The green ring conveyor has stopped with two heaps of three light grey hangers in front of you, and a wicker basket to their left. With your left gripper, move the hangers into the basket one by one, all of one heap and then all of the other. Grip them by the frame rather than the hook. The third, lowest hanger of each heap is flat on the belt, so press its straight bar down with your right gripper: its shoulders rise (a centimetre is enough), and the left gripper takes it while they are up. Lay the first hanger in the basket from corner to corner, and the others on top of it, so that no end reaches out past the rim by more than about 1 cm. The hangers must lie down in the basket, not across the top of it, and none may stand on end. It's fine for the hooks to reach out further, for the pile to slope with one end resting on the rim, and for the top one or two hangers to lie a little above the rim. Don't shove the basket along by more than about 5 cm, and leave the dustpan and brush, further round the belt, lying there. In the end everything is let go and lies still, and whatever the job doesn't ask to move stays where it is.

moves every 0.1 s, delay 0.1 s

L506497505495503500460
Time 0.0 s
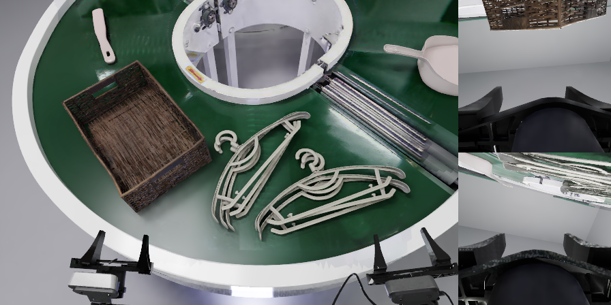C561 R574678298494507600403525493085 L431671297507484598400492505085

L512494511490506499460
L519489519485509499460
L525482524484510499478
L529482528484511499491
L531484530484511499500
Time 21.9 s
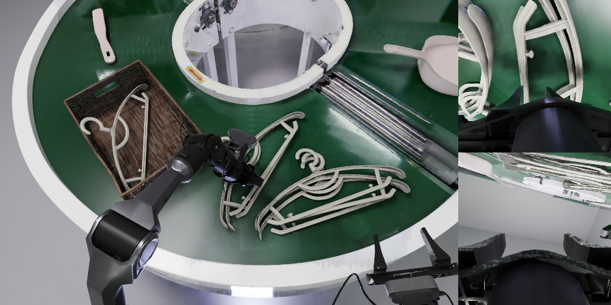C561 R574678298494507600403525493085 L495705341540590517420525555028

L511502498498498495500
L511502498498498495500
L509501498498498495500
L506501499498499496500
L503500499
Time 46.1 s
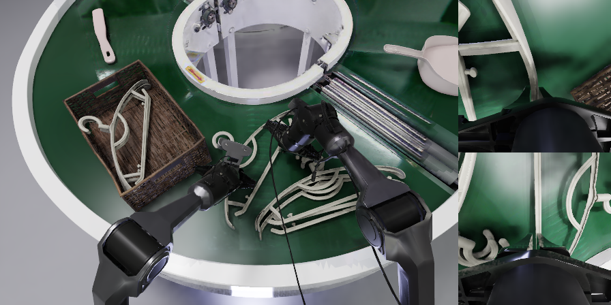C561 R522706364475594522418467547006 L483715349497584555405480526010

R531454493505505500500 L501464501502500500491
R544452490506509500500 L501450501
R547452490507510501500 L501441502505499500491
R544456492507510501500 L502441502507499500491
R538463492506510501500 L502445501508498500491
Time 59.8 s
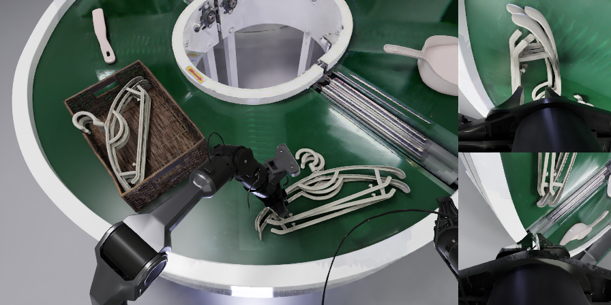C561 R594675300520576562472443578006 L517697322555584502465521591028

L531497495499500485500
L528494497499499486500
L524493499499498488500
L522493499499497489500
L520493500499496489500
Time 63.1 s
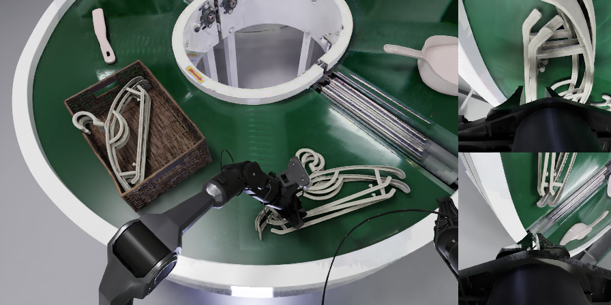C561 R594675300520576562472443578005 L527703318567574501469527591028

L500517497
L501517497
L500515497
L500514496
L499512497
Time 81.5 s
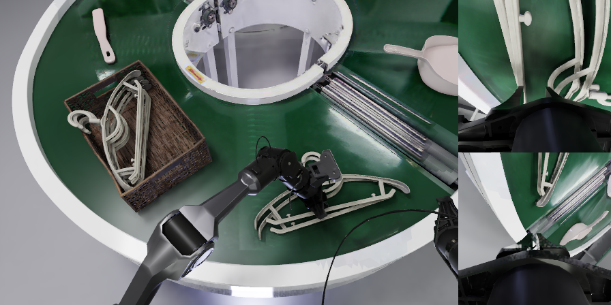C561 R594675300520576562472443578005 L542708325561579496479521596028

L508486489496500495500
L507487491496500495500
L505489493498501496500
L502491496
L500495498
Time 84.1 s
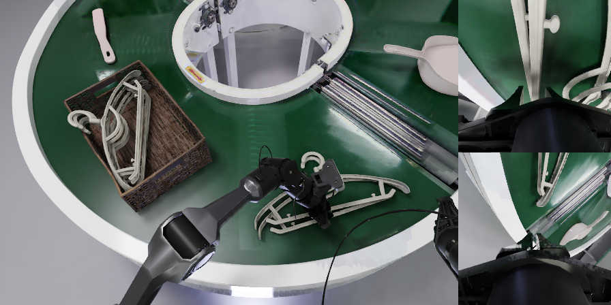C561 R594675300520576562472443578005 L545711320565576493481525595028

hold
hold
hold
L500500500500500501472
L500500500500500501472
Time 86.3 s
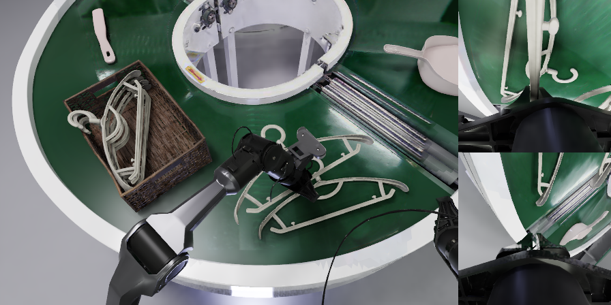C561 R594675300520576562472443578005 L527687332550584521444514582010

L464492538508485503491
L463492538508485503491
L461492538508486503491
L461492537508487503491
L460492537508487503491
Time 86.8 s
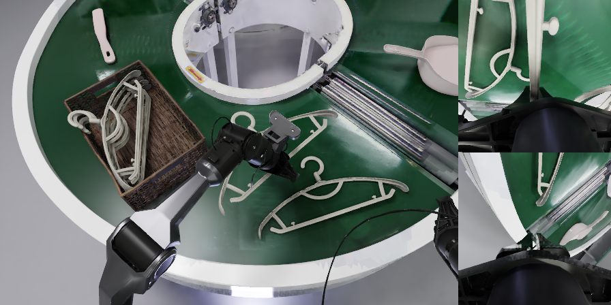C561 R594675300520576562472443578005 L515686343543585532431508572010

L459493536508487503491
L459493535508487504491
L457493534508487504491
L456492533509487504491
L456492533509487504491
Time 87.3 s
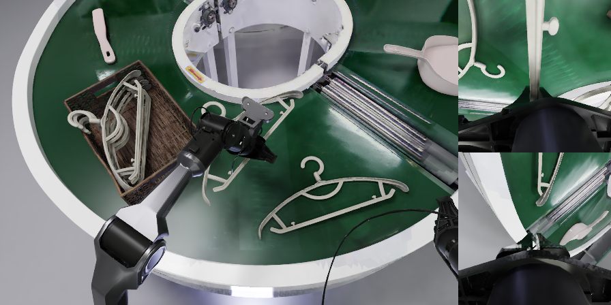C561 R594675300520576562472443578005 L500684353533585542419502559010

L455491532509488505491
L454491531509488505491
L453491530509488505491
L452491529509488505491
L451491528509488506491
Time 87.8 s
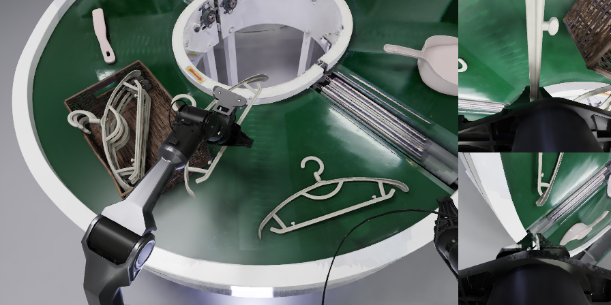C561 R594675300520576562472443578005 L485683362522584550411497545010

L451491527508489506491
L450491525508489506491
L449491524508489506491
L449490523509489507491
L449490522509489507491
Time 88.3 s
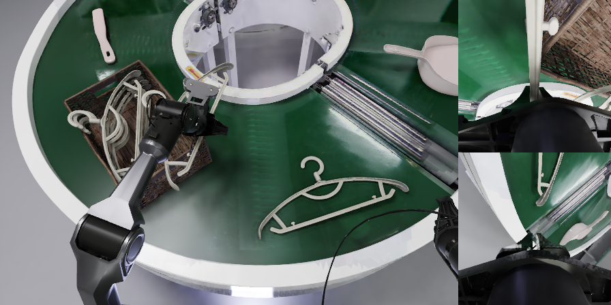C561 R594675300520576562472443578005 L467681370510582556405492529010

L448489521509489507491
L448489519508489507491
L446489518508489508491
L446489516508489508491
L446489515508489508491
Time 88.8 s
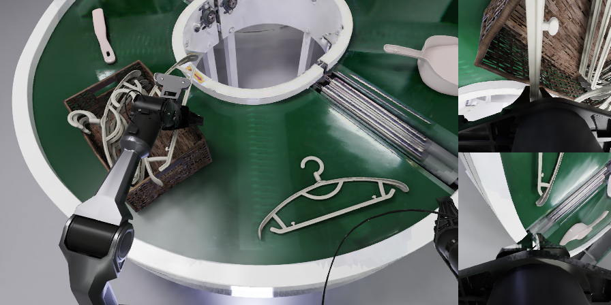C561 R594675300520576562472443578005 L452680374498580559402487514010

L445488514508490509491
L447488513508490509491
L451489511507491509491
L459489510507493508491
L465490509506495508491
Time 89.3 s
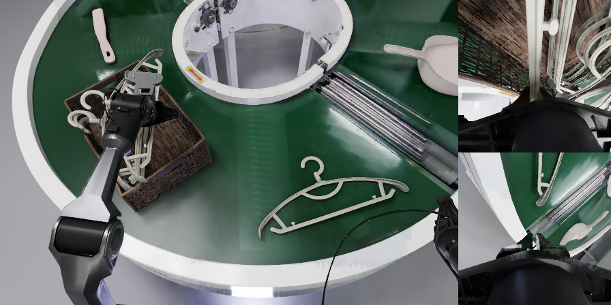C561 R594675300520576562472443578005 L434678377485578561402483498010

L469490508506496508491
L471490508506497508491
L473490508506497508491
L476490508505498507491
L477491507505498507491
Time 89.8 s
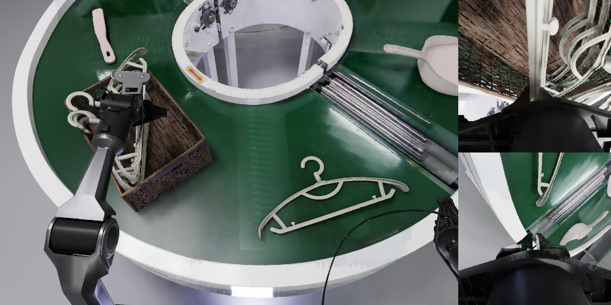C561 R594675300520576562472443578005 L427678378481577561402481493010

L478491507505499508491
L478490507505499508491
L479490507505499508491
L482491507505499507491
L484491507505499507491
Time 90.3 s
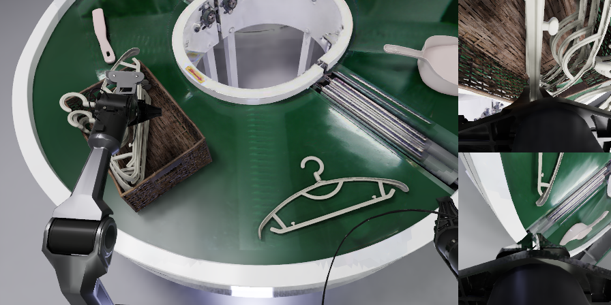C561 R594675300520576562472443578005 L424677378479577561402480491010

L486491507505500507491
L486491508505500507491
L487491507505501507491
L487491507505501507491
L488493506504501506491
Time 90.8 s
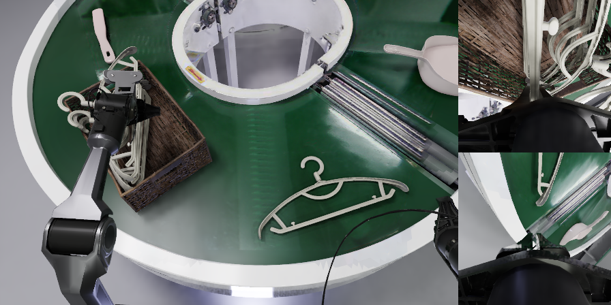C561 R594675300520576562472443578005 L423677378477575562403479490010

L492496504502500504491
L496498502
hold
hold
hold
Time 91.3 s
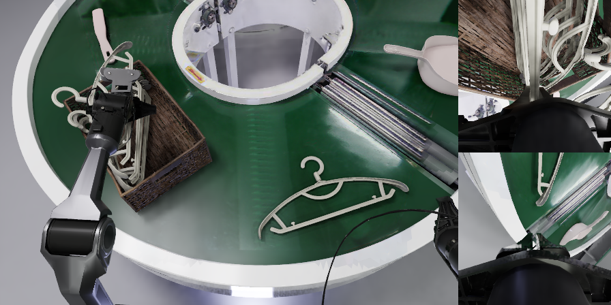C561 R594675300520576562472443578005 L420675379474573564404475489010

hold
L502508500
L503517499500501500491
L503524497
L502524495499499500491
L501515495
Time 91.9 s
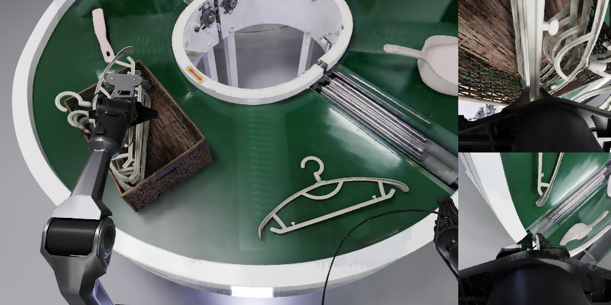C561 R594675300520576562472443578005 L420682379474573563404475489010

L500511497498499500491
L501510498497500500491
L502512498496500500491
L502511498496500500491
L502513499495500499491
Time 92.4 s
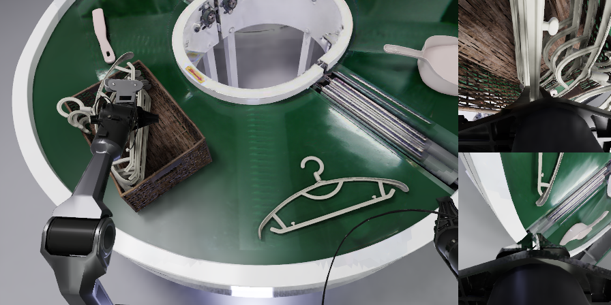C561 R594675300520576562472443578005 L420684378473573563404475488010

L502514499494500499491
L503514499493501499491
L504514499493501499491
L504514498493501499491
L503511497494500499491
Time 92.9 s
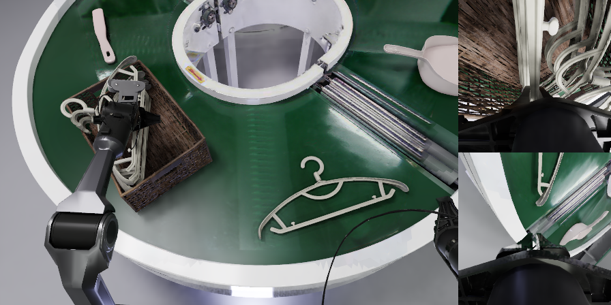C561 R594675300520576562472443578005 L420687379474576560404475490010

L502509497495500500491
L502508497496500500491
L502507496496500500491
L502506496497500500491
L502506496497500500491
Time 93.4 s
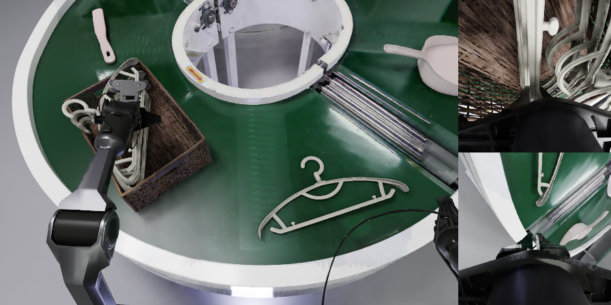C561 R594675300520576562472443578005 L420688379474577558404475490010

L502506497497500500491
L501505497
L501504498
L500502498
L500502499
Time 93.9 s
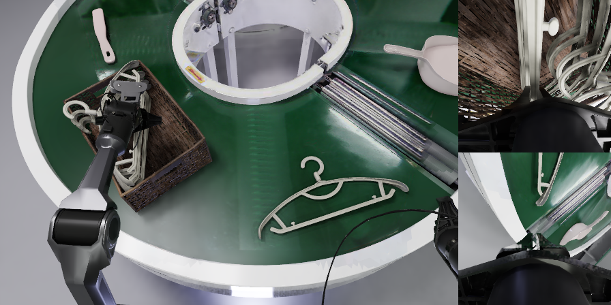C561 R594675300520576562472443578005 L421689379474578557404475490010

hold
hold
L500501499499500500514
L500501499500500500510
L500500500500500500506
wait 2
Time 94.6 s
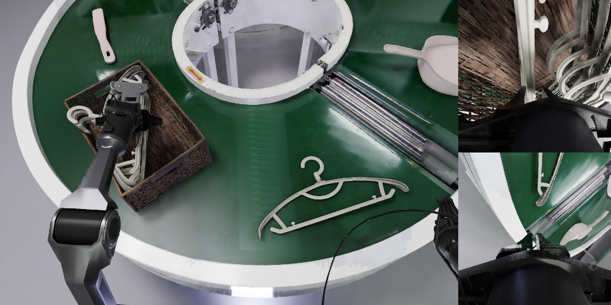C561 R594675300520576562472443578005 L421689378474579556404474491020

hold
L502484501
L505469501
L505470501
L518476497500504499500
L531484493499508499500
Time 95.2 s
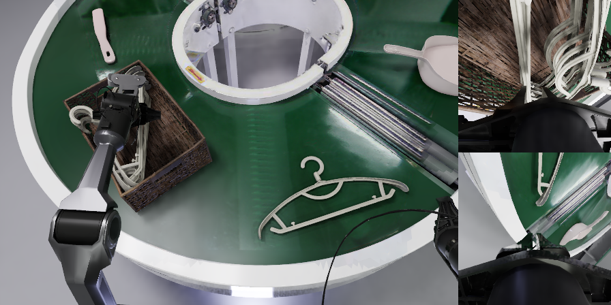C561 R594675300520576562472443578005 L422683379474579556404474491020

L540485491499511498500
L544485489501512498500
L544487488501512498500
L543491487500512498500
L543495485500512498515
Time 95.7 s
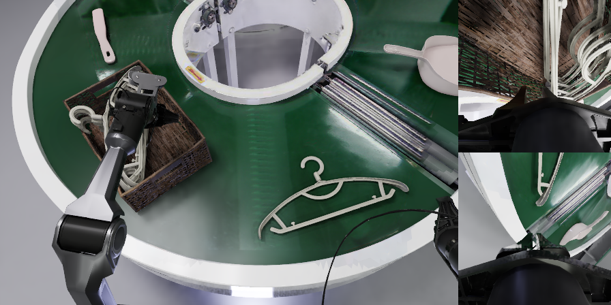C561 R594675300520576562472443578005 L437679375484580558403476505020

L543497483500512498515
L543497483500512498508
L543497484500513497500
L544498484501513497500
L543500484501513497500
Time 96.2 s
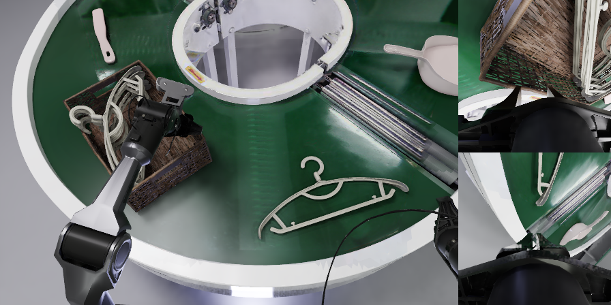C561 R594675300520576562472443578005 L453679367495582558405478522034

L543501484501513497500
L543502484500513497500
L543503484500512497500
R496502505497499502500 L544504483500512497500
R492505510493499504500 L544505483500513497500
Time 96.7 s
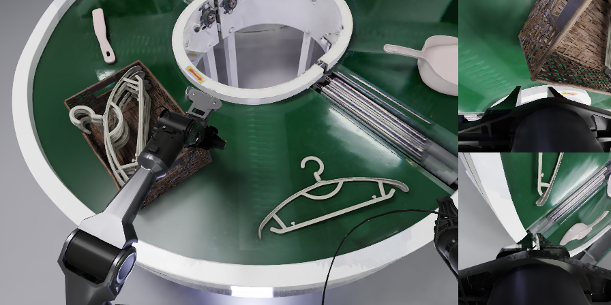C561 R594675300520576562472443578005 L470680360506582556410480539034

R488506513491498505500 L544505483500513496500
R485509515488498505500 L543506484500513496500
R483511516487498505500 L544507483500512496500
R482512516486498505500 L543508484500512496500
R482513514486498504500 L544511483500512496500
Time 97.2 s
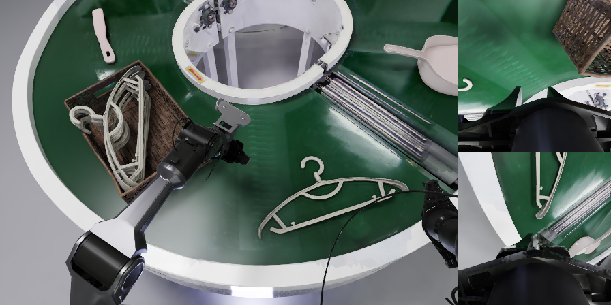C561 R589679307512585552474452584005 L486682352518583553418483555034

R481513513486498503500 L544514483499512497500
R481513511486498503500 L543516484498512497500
R482514510486499502500 L543518483498511497500
R482514509485499502500 L543517483499511496500
R481514507485499502500 L543516483499511496500
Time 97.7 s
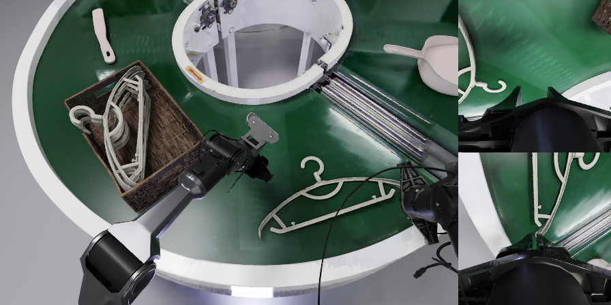C561 R581684316506593537473466590005 L501688345528583548428485568034

R480519508484498503500 L541518482499511496500
R477524509483498504500 L540521481499510496500
R476526509483498504500 L539521481499510496500
R483516500487499503500 L527515487499506497500
R489515494491499502500 L522516490499505497500
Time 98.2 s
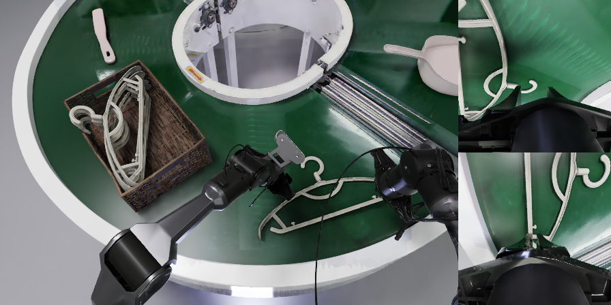C561 R573694324500598519471482594005 L515695337537583542439487578034

R492516491492500502500 L519518491499504497500
R493517491493500501500 L518519492499503497500
R493516491494499501500 L516518492498503497500
R494512490495499501500 L515514492498503497500
R494509488495500501500 L513511494499502496500
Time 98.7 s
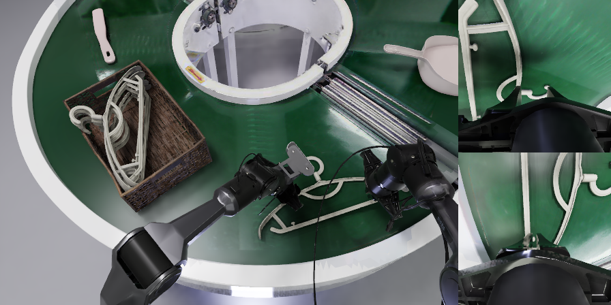C561 R571703327498599512471488595005 L521702334540583539445488582034

R495507488496500501500 L511508495499501497500
R496503487496500501500 L509505496499500497500
R497501486496500501500 L507506497499500497500
R497500486496500501500 L506507498499500497500
R497501485497499500500 L506508498499500497500
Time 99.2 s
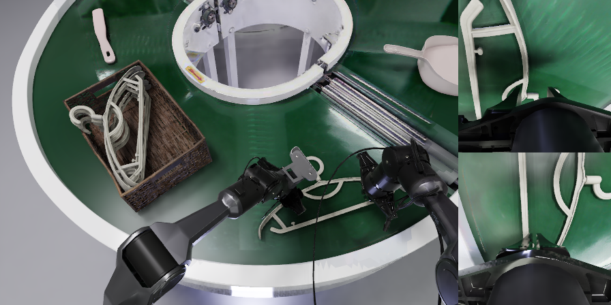C561 R570706327498599511471489595005 L523705333541583538446488583034

R498501485497499500500 L505508498499500497500
R498499485497500500500 L505505498499499497500
R498497486497500500500 L505503499499499497500
R498496486496500500500 L505501499499499497500
R499496486496500500500 L505500499499499497500
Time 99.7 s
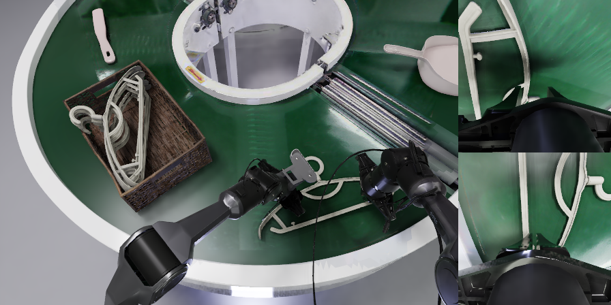C561 R570707327498599511471489595005 L523707333541583538446488584034

R499496486496500500500 L505500499499499497500
R499495487 L505500498500499497500
R499496490 L504499499
R499497494 L502500499
R500499497
